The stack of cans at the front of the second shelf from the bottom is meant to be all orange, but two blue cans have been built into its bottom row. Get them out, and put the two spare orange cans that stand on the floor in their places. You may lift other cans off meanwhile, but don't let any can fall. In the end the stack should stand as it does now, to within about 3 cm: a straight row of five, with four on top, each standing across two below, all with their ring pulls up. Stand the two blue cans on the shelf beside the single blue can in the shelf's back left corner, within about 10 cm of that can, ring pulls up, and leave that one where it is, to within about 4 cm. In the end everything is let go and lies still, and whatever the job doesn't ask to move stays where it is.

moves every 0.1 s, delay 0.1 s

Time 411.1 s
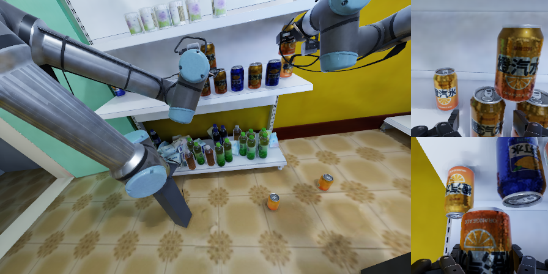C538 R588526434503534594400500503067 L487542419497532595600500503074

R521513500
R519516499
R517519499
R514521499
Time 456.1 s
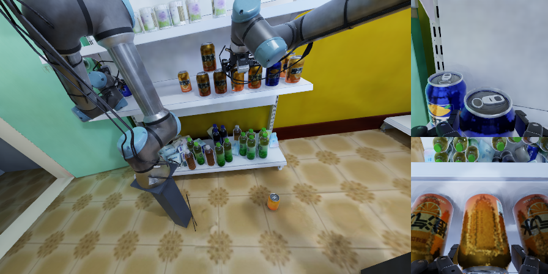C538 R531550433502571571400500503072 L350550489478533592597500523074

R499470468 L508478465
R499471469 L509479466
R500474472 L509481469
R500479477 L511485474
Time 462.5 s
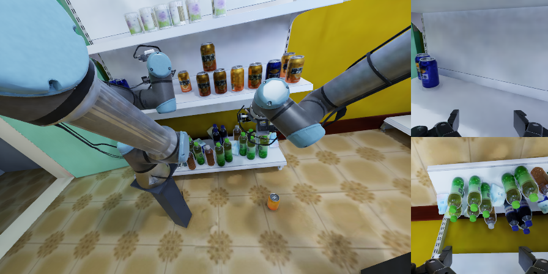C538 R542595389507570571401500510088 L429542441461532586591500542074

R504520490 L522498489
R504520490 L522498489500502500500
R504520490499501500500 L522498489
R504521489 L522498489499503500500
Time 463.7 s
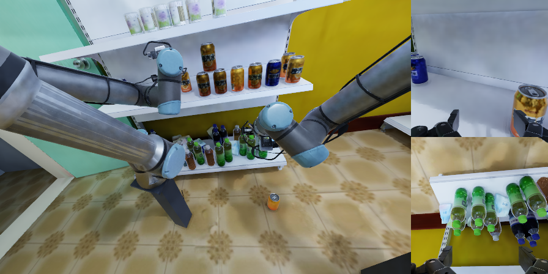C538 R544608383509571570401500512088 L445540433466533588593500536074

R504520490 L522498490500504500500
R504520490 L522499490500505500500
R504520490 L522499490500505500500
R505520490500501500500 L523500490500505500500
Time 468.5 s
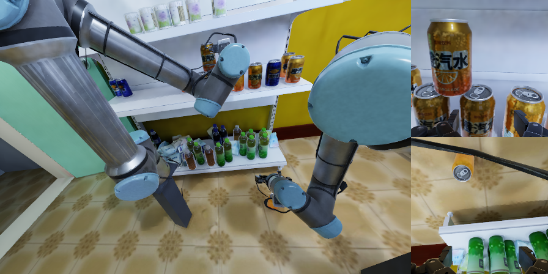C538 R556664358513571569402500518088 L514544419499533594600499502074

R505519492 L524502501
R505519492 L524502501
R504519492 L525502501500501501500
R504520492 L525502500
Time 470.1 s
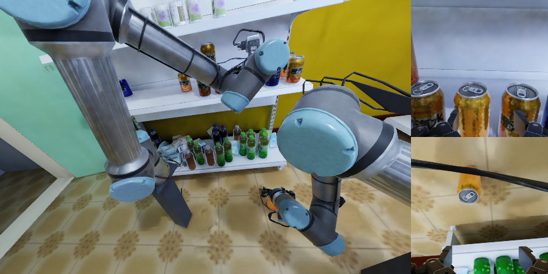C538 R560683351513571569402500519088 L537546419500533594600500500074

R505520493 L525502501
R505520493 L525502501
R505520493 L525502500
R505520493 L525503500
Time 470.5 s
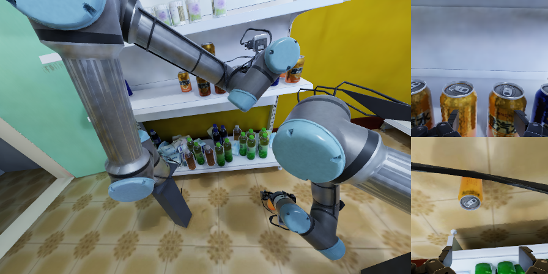C538 R561687350513571569402500519088 L543546419500533594600500500074

R505520493 L525503500500501500500
R505520493 L525503500
R505520493 L525503501
R505520493 L525503501
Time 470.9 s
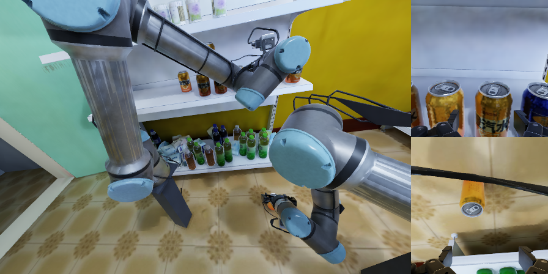C538 R562692348513571569402500519088 L549547419501533594600499499074

R504520494 L524502501
R504520494 L524502500
R504520494 L525502500
R505520494 L525503500500501501500
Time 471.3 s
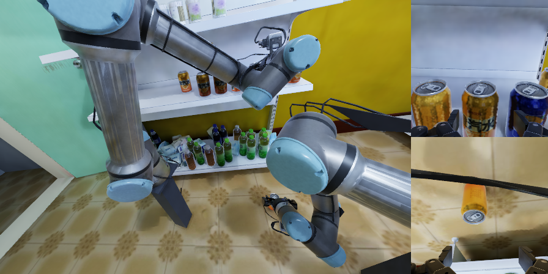C538 R563697347513571569402500519088 L555547419501533594600499499074

R505520494 L524503500
R505519494 L523503501
R504518495 L521503501
R504516495 L520502501
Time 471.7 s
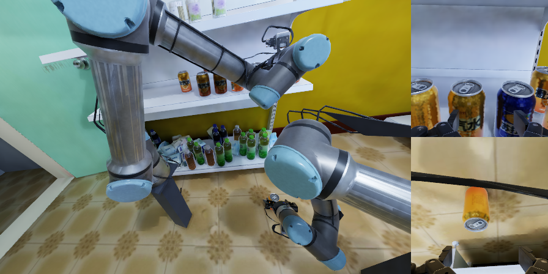C538 R564702346513571569402500519088 L561547419502533594600500498074

R504515495 L518502500
R504513496 L517502500
R503512496 L515502500
R503510497 L513502500
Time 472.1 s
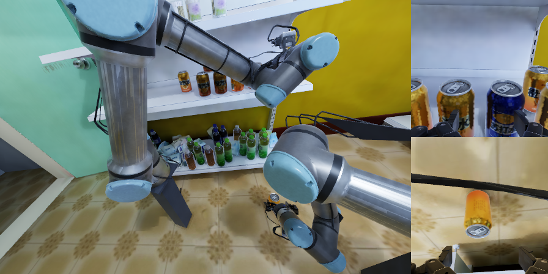C538 R565705345513571569402500519088 L565548419502533594600500498074

R502509497 L511502500
R502508497 L510502500
R502507497 L509502501
R502507497 L509502501
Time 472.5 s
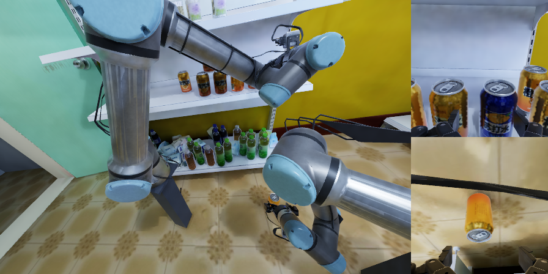C538 R566708344513571569402500519088 L568548419502533594600500498074

R502506497 L508502501
R502506497 L507501500
R502505498 L507501500
R501505498 L506501500
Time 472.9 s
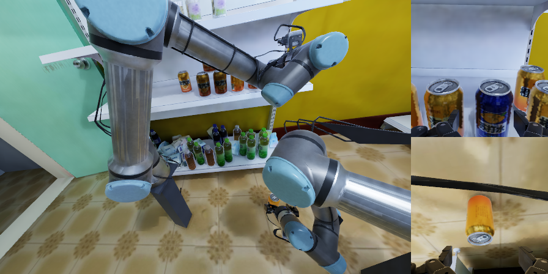C538 R566709344513571569402500519088 L570548419502533594600500498074

R501505498 L506501500
R501504498 L505501500
R501504498 L505502500
R501504498 L504502501
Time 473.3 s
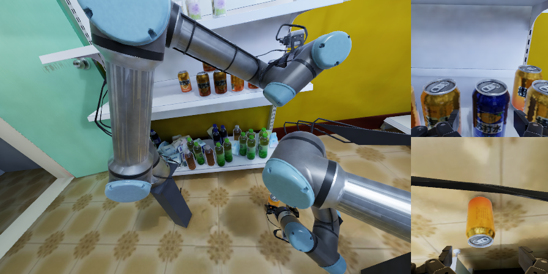C538 R566710344513571569402500519088 L571548419502533594600500498074

R501504498 L504502501
R501504498 L504501501500501500500
R501503499 L504501500
R501503499 L505501500
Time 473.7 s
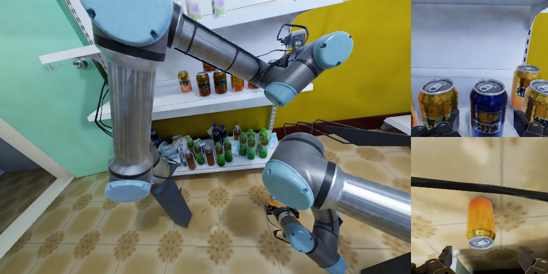C538 R566711343513571569402500519088 L572548419502533594600500498074

R501503499 L505501500
R502503498 L505502500
R501503498 L504502500
R501502499 L503502500
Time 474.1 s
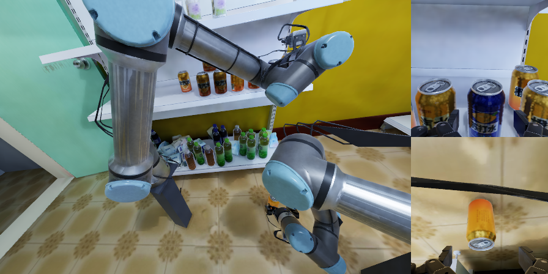C538 R567712343513571569402500519088 L573548419503533595600500497074

L502501500
hold
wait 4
R501504504 L500501504
R502508508 L500502507
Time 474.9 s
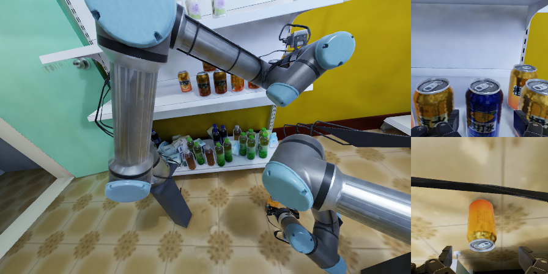C538 R567712343514571569402500519088 L574549419503533594600500497074

R503512512 L500503511
R503515516 L500503513
R504516517 L500504514
R504517518 L500504515
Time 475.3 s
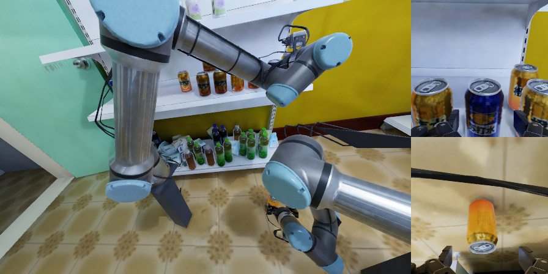C538 R567715345514571569402500519088 L574549421503533594600500497074

R504517518 L500504515
R503516518 L500504515
R503516518 L500504515
R503516517 L500503514
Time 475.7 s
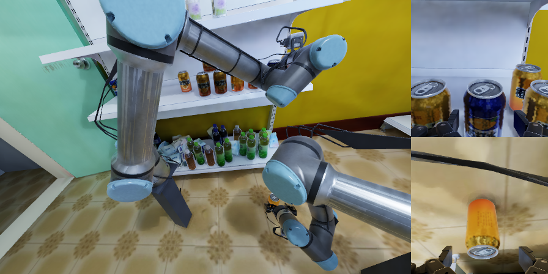C538 R568719350514571569402500519088 L574550425503533594600500497074

R503515517 L500503514
R503514516 L500503513
R503513515 L499503512
R503512513 L499503511
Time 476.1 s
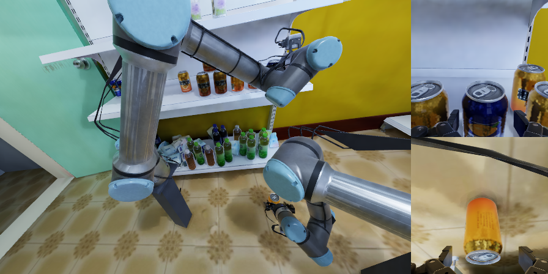C538 R569722353514571569402500519088 L574551428503533594600500497074

R503511512 L499502510
R502510511 L500502509
R502509510 L500502508
R502508509 L500502507
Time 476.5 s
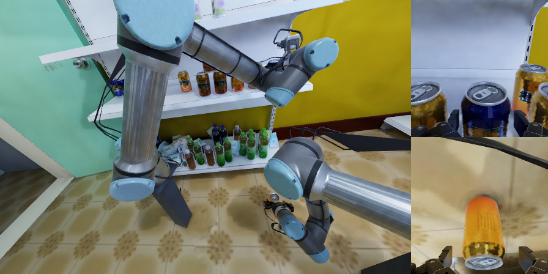C538 R570725356514571569402500519088 L574552430503533594600500497074

R502507508 L500501506
R501507507 L500501506
R501506507 L500501505
R501506506 L499501505
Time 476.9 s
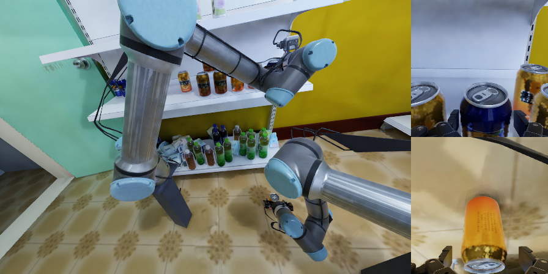C538 R570727358514571569402500519088 L575552432503533594600500497074

R501505506 L499501505
R501505505 L499501504
R501504504 L499500504
R501503503 L500500503
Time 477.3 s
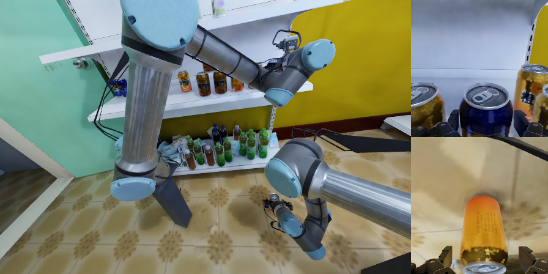C538 R570728359514571570402500519088 L574553433503533594600500497074

R501503503 L500500503
R501503503 L500500503
R501503503 L500500503
R501503503 L499500503
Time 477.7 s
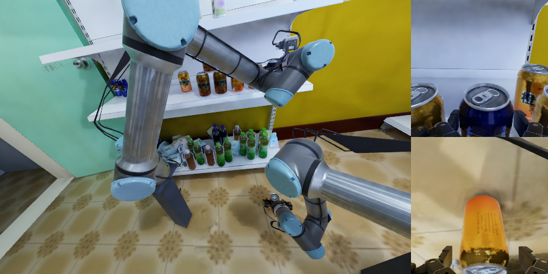C538 R570729360514571569402500519088 L575553433503533594600500497074

R501503503 L499500503
R501503503 L499500503
R500503503 L500501503
R500503503 L500501503
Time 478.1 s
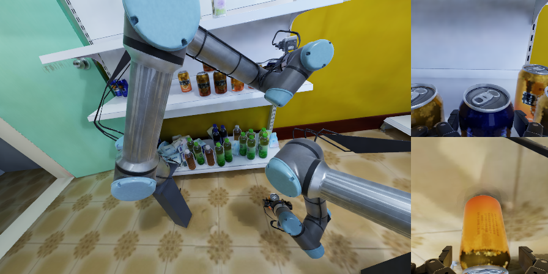C538 R571729361514571569402500519088 L575553434503533594600500497074

R500503503 L500501503
R500502503 L500500503
R501502502 L499500502
hold
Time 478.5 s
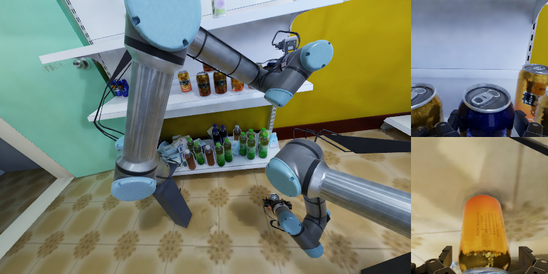C538 R571730362514571569402500519088 L575553434503533594600500497074

hold
hold
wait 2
R499499500500501500460 L500500500500500500460
R499499500500501500460 L500500500500500500460
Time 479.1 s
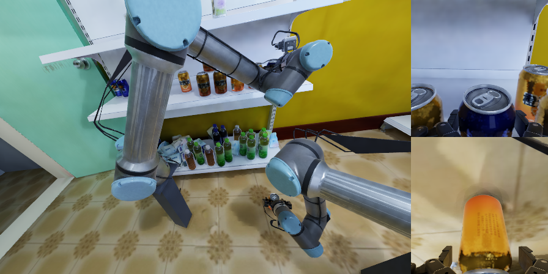C538 R571730362514571569402500519088 L574553435503533594600500497074

R499499500500501500460 L500499500500500500460
hold
R499498501500500500460 L500500500500500500460
R499499501500500500460 L500500500500500500460
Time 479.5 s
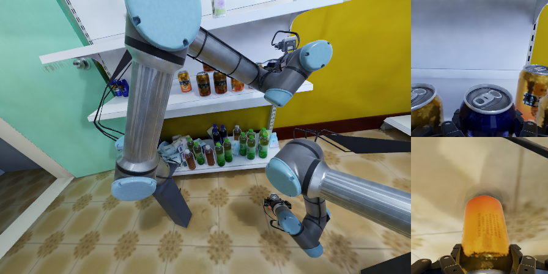C538 R571730362514571569402500520067 L574553435503533594600500497067

R500494501500500500460 L500494498500500500460
R500490500500500500460 L500489496
R500481500 L500482487
R500473500 L500476478
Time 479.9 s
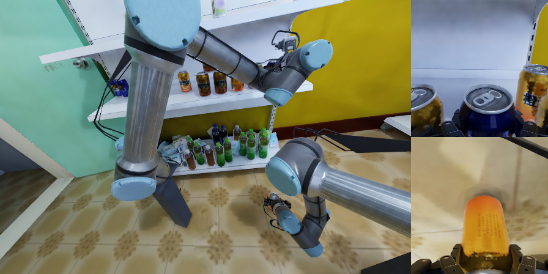C538 R571729362514571569402500520067 L574553434503533594600500497067

R500462500 L500469466
R500454500 L499465457
R501450500 L499463453
R501449500 L499463451
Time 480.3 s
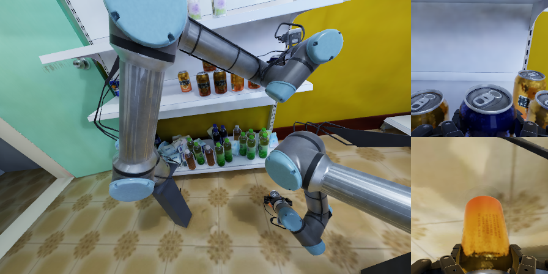C538 R571721362514571569402500520067 L574547427503533594600500497067

R501456500 L499468458
R501464500 L499473465
R501476500 L499481476
R500485500 L500487485
